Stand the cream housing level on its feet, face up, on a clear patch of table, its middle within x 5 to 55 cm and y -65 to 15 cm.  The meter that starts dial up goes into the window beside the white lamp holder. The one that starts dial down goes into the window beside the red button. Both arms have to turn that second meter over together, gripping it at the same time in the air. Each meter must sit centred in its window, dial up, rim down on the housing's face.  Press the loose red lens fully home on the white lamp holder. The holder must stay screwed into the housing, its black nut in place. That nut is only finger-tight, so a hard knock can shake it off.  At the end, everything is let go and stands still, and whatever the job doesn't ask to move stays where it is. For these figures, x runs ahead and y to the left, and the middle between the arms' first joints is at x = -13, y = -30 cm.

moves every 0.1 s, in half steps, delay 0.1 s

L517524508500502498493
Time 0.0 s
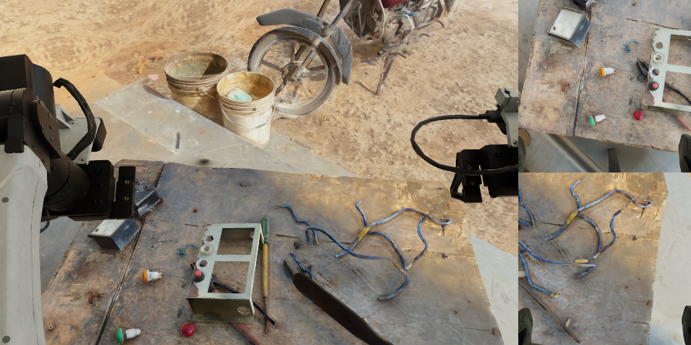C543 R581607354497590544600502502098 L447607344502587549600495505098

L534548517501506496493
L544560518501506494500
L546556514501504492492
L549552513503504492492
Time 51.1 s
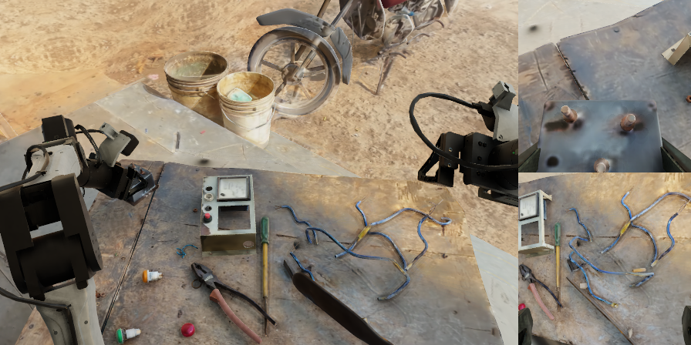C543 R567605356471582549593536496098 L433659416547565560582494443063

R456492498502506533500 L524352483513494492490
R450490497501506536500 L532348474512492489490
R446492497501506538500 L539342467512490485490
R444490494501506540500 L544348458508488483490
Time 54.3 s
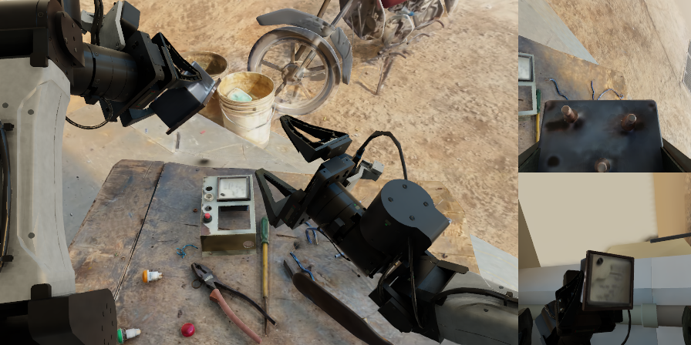C543 R503587358436470570461592504098 L477575371558551564571430491063

R459518521490518545500 L504458474512498498490
R457512520492518545500 L503462478512498498490
R457500518492516543500 L503464478510498497490
R474492515493514533500 L503470478510498499490
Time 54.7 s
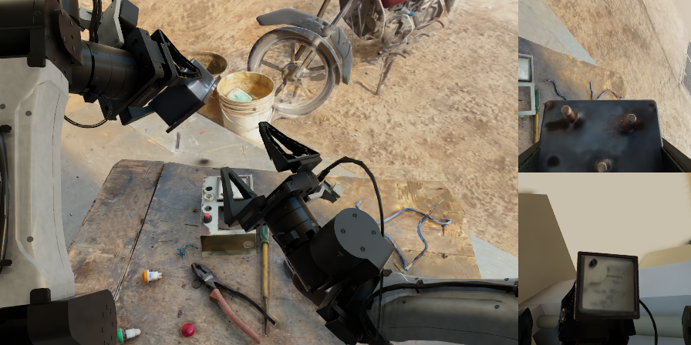C543 R494589359449456574441580506098 L477573370558549565570430490063

R484486516495512524500 L502478486506500499490
R486480516497508520500 L501488494
R482478514500506518500
R482482512500504514500 L502504502
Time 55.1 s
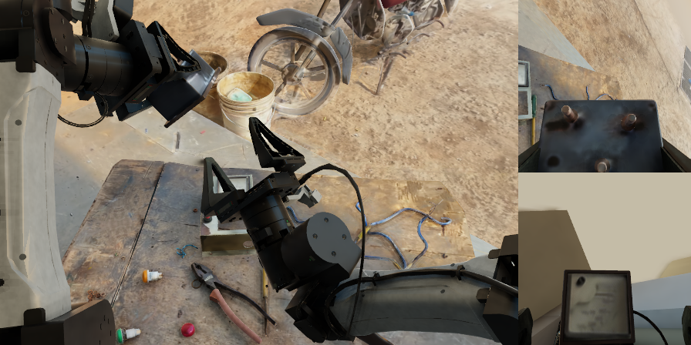C543 R491588362457453577433574509098 L477569367558547567571430488063

R483486510498502512500 L502504502
R485486508501502510500 L501504504
R483484506501500510500 L501504504
R481486506501500510500 L501504504
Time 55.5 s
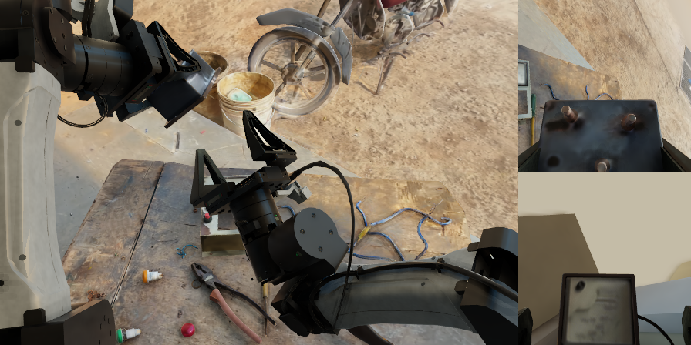C543 R489586363460451578431571510098 L477569367558547567570430488063

R485488504501500510500 L499506506
R490492501499500508500 L499504504
R494496501 L500504502
R494494499
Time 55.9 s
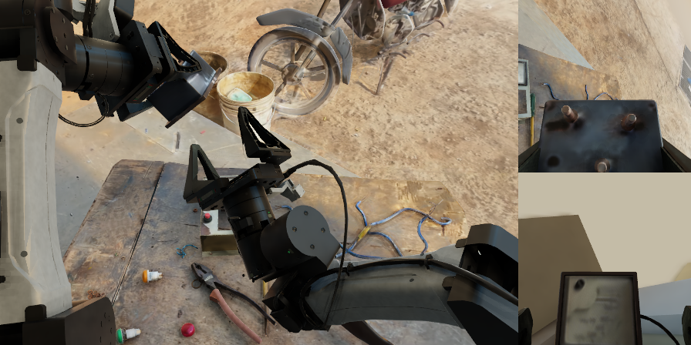C543 R488585364462450578429570510098 L477570368558547566570430488063

R494494499
R494494499
R494496499
R496500499
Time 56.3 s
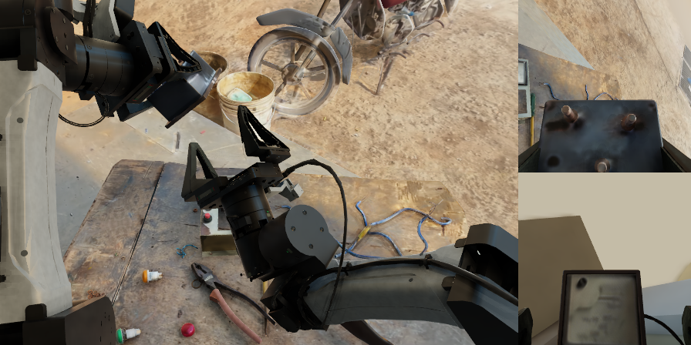C543 R487584364463449578428569510098 L477570368558547566570430488063

hold
hold
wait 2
R498486512
R496476526502502500500
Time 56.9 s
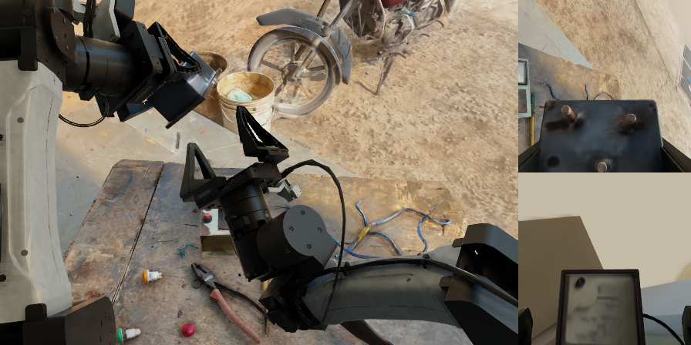C543 R487584364463449578427568510098 L477570368558547566570429489063

R489470533
R487472535 L500496498
R483474534 L500496498
R482474530 L500496498
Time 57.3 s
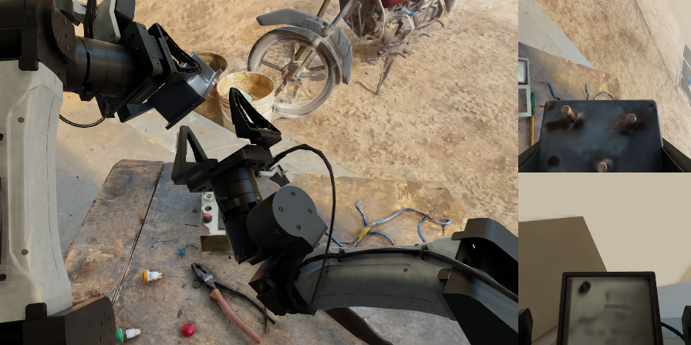C543 R484578368464449578427567511098 L477570368558547566570429489063

R485480524 L500496498
R489488521 L500496498
R496496518 L500496498
R500500514 L500496498
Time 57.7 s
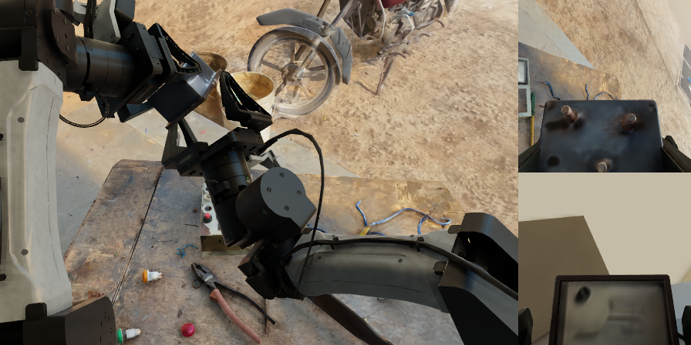C543 R481575370464448578426567511098 L477570368558547566570429489063

R500504512 L500496500
R501504510 L500496498
R501504510
R501504510
R501502508
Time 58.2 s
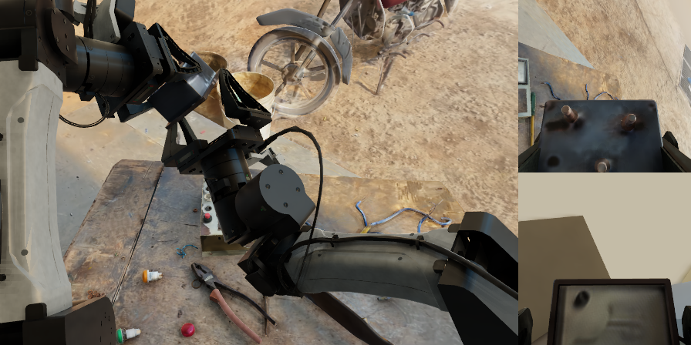C543 R482575371464449578427567511098 L477570368558547566570429489063

R499502504
hold
hold
hold
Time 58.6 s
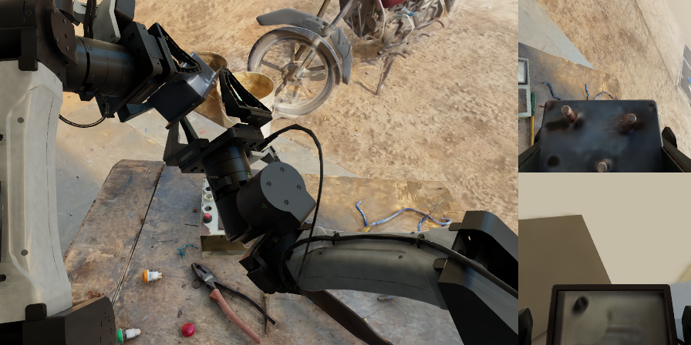C543 R481575371463449577427568510098 L477570368558547566570429489063

hold
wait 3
R500504502
R500508502
R500508502
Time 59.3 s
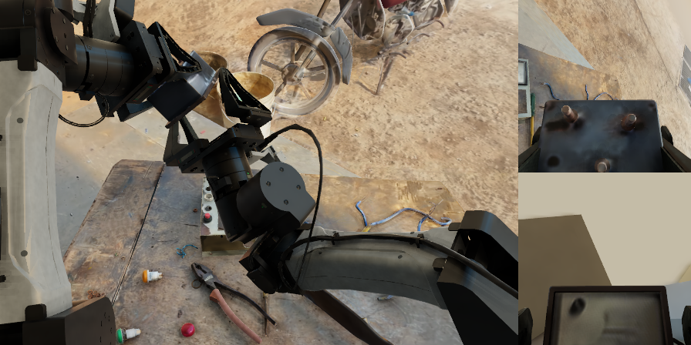C543 R481576372463449578428568510098 L477570368558547566570430489063

R502504500
hold
hold
hold
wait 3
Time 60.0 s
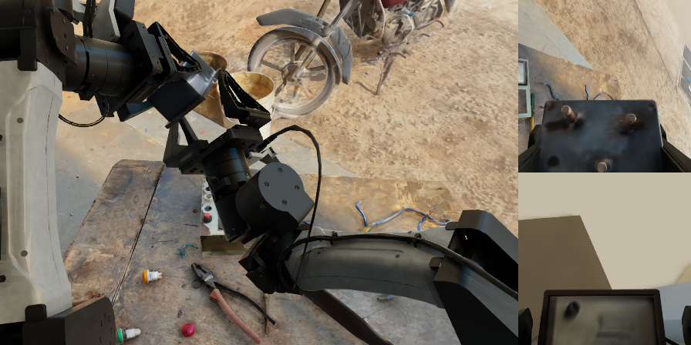C543 R481576372463449578428568510098 L477570368558547566570430489063

hold
hold
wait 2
R500504500
R500504500500500500460
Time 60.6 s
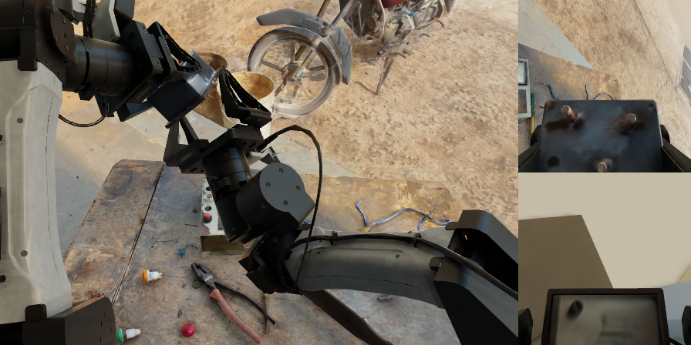C543 R481576372463449577427568511098 L477570368558547566570430489063

R500504500500500500460
R500504500500500500460
R500504500500500500460
R500504500500500500460
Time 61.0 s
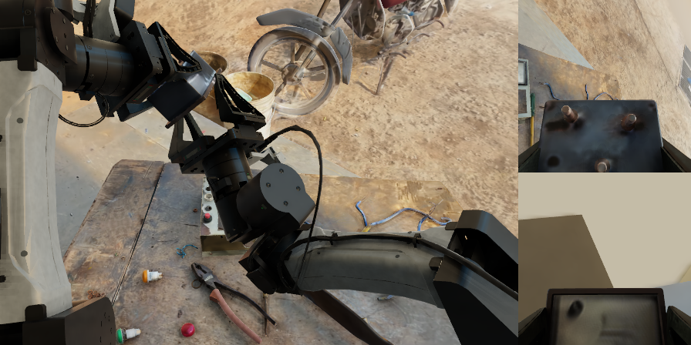C543 R481576372463448577427568511077 L477570368558547566570430488063

R502506498498492486490 L498504500498492488490
R503508496496486473490 L496508497496484473490
R505504491495480463490 L499512490493480461490
R504498486497480461490 L498508484493480459490
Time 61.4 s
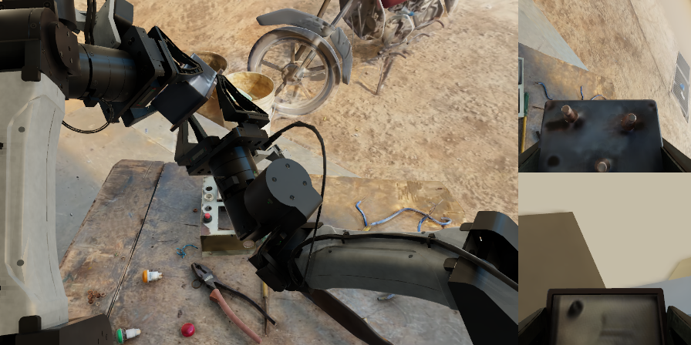C543 R482577372454455576435575505077 L478572368559542569563422494063

R504498484497478459490 L498510482496480457490
R504502486499478460490 L502512484496480457490
R504504486500478458490 L506516485496482457490
R504506486499478460490 L508516485496482457490
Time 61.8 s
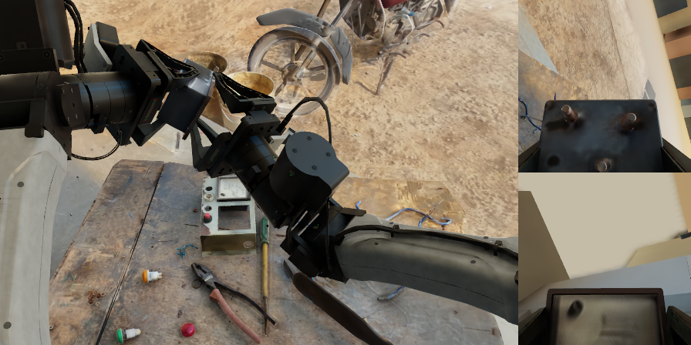C543 R483578371436469570453588497077 L478573366558529576543410501063

R504502486502478458490 L508514485498482457490
R504498486503476460490 L506510483500480458490
R504496486505476460490 L504508482502478458490
R504498486507476461490 L504508482502478458490
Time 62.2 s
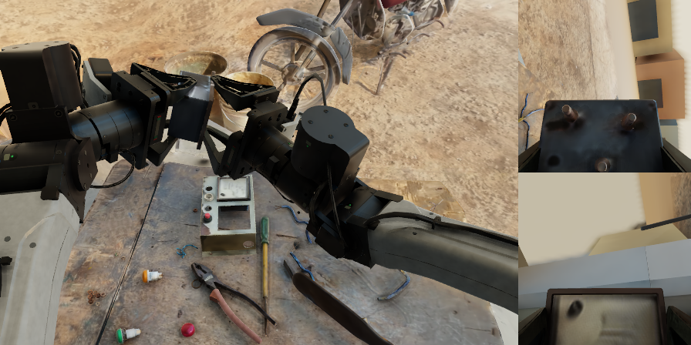C543 R484579370423485562476597493077 L478576364555516582521402505063

R504498486508476459490 L506508485502478458490
R506500489508476459490 L506510485504478456490
R506500489512476459490 L508510485506478456490
R506500487512476459490 L508510485508478457490
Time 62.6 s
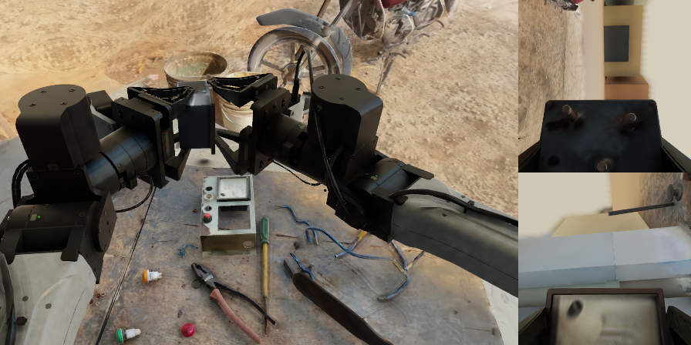C543 R485580369415503552499600494077 L479578362546502589497400503063

R504500486514476459490 L508510485508478457490
R502502488514476459490 L506510485510476459490
R499506490514474459490 L504512486510474459490
R499508492516474460490 L504514488512474459490
